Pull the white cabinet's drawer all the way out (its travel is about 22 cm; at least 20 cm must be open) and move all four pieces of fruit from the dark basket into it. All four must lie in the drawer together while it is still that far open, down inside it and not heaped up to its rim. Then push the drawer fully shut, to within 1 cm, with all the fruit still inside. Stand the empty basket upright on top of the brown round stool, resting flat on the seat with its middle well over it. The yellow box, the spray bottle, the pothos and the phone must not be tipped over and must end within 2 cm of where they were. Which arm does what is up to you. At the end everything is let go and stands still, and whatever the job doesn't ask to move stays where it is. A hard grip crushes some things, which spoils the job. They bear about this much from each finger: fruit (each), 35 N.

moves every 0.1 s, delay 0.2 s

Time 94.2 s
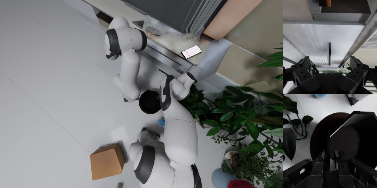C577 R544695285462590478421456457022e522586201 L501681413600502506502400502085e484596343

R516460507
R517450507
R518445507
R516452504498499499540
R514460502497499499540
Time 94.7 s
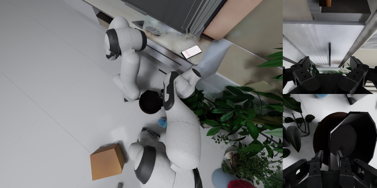C577 R548685289461590480421456456030e523586201 L501681413600502506502400502085e484596343

R509476499496499499540
R507487496496499499540
R505495495495499498534
R504498495495499498525
R504498495495499498516
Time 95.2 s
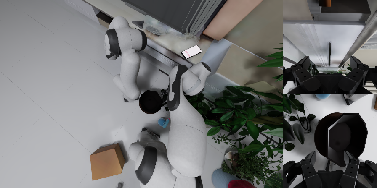C577 R551674291460590482422456455065e523586200 L501681413600502506502400502085e484596343

R504498495496500498507
R505498496496500498500
R505499497497500498500
R504499498
hold
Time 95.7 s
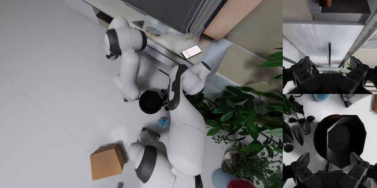C577 R551674290461589479422455456085e523586201 L501681413600502506502400502085e484596343

hold
hold
hold
hold
hold
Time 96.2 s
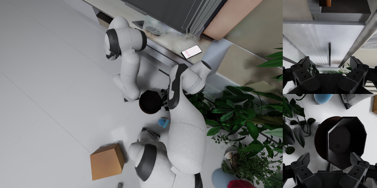C577 R552674290462590477422456457085e523586202 L501681413600502506502400502085e484596343

hold
hold
hold
hold
hold
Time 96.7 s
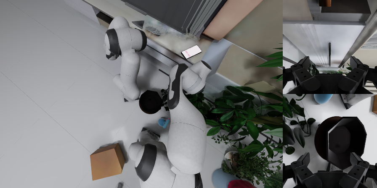C577 R552674290462590477421456457085e523586202 L501681413600502506502400502085e484596343

hold
hold
hold
hold
hold
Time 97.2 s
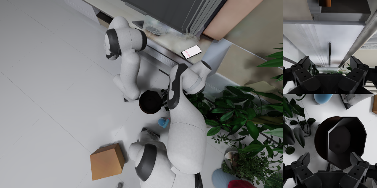C577 R552674290462590477421456457085e523586202 L501681413600502506502400502085e484596343

done
